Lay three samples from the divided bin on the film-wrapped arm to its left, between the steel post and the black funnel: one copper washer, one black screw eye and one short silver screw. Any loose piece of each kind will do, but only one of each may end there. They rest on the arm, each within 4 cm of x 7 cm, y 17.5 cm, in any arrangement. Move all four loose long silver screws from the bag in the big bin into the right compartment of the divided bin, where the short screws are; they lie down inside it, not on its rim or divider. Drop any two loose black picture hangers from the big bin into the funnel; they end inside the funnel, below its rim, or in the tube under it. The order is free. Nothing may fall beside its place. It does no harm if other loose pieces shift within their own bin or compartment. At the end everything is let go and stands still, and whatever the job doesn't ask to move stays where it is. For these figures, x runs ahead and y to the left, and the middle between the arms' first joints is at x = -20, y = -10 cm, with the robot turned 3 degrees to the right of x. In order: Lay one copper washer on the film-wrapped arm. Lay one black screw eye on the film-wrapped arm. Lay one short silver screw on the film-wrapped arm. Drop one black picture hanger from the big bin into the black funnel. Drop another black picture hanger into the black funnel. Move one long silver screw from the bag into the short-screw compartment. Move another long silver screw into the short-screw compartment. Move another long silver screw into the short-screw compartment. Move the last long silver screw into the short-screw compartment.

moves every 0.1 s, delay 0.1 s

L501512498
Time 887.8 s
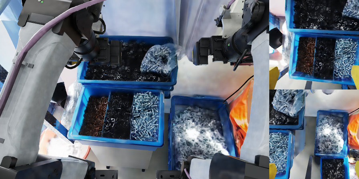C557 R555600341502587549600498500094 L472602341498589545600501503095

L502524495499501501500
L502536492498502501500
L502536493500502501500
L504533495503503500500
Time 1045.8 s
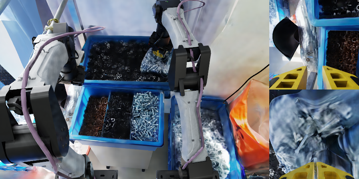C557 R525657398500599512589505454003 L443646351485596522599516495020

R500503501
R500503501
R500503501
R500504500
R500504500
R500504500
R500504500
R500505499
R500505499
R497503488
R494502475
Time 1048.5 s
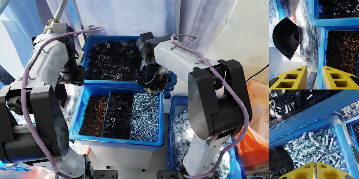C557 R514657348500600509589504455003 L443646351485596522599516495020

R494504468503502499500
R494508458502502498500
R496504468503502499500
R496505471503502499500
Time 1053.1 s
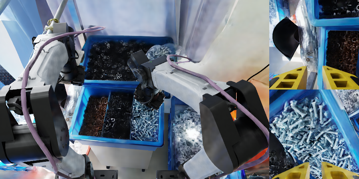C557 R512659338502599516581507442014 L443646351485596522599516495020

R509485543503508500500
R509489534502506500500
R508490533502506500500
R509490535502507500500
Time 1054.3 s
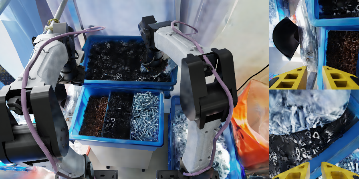C557 R517653373505597522566513426014 L443646351485596522599516495020

R509495544502508501500
R509497533501507501500
R510498531501507500500
R510497531500508500500
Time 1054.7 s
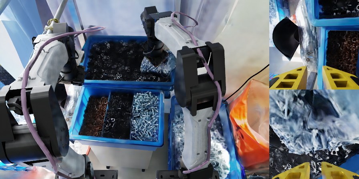C557 R518652386505597525561517422014 L443646351485596522599516495020

R509496536501508501500
R511499532501508500500
R511501516499505500500
R509505510498504500500
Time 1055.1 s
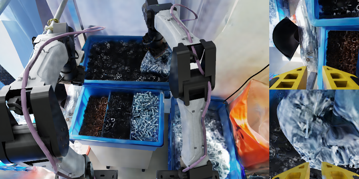C557 R519651396506596527556519419014 L443646351485596522599516495020

R508507509498503500500
R507508513
R507510512
R507509510500502500500
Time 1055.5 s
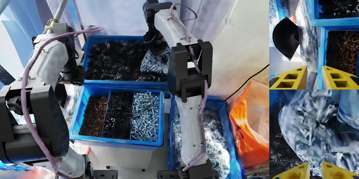C557 R520654399507596526555518418014 L443646351485596522599516495020

R507506510
R506505511501502500500
R506505513
R506506511
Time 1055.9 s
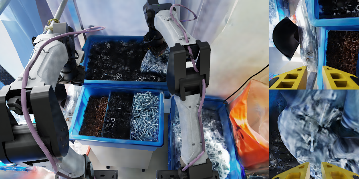C557 R520655401507596526554518418014 L443646351485596522599516495020

R506504508
R507502505
R506500504
R506500504
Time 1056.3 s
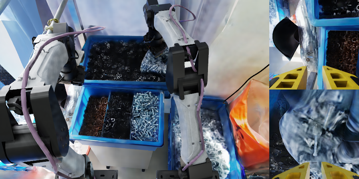C557 R520656402507596526554518418014 L443646351485596522599516495020

R506500504
R506501504
R506501503
R504502501
hold
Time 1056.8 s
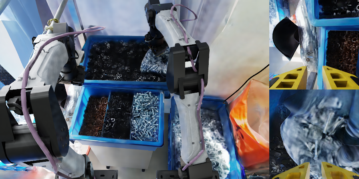C557 R522656403507596526553518417014 L443646351485596522599516495020

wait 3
R500503502
R502507503
R503511505
R504513506
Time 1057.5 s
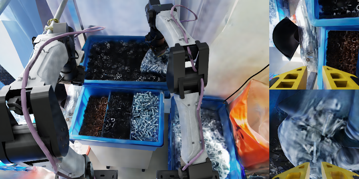C557 R522658403507596525553518417014 L443646351485596522599516495020

R504510506
R503510505
R501510504
R500511503
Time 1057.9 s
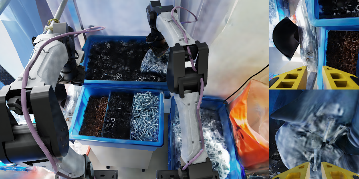C557 R523659404508596526552519416014 L443646351485596522599516495020

R500512501
R500512500
R500512500
R500511500
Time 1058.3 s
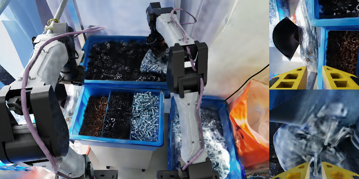C557 R523661405508596526552519417014 L443646351485596522599516495020

R500513499
R500511499
R500510499
R500510499
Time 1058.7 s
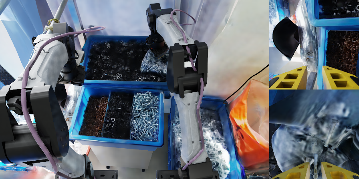C557 R523662405508596526552519417014 L443646351485596522599516495020

R500510498
R500510498
R500510498
R500510498
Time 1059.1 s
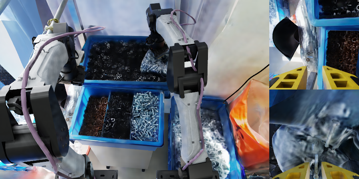C557 R523662405508596527552519417014 L443646351485596522599516495020

R500510498
R500509498
R500509498
R500509498
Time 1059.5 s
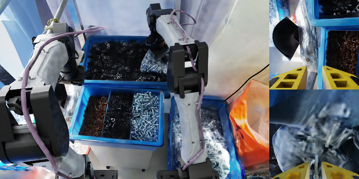C557 R523662405507596527552520417014 L443646351485596522599516495020

R500510498
R500509498
R500509498498500500495
R500509498498500500495
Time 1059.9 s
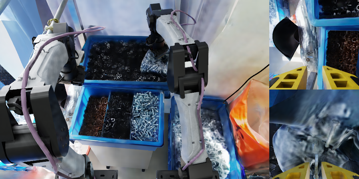C557 R523662405507596528552520417011 L443646351485596522599516495020

R500509498498500501495
R500509498498500501495
R500508498498500501495
R499508498
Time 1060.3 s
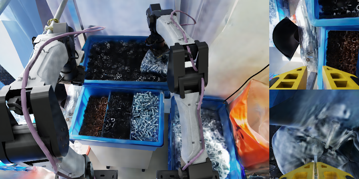C557 R523662405508596528552520417003 L443646351485596522599516495020

R499508498
R499508498
R500508498498500501506
R499508498
R499508498
R499508498
R499499498
R499490499
R498481497
R498471494
R498472493
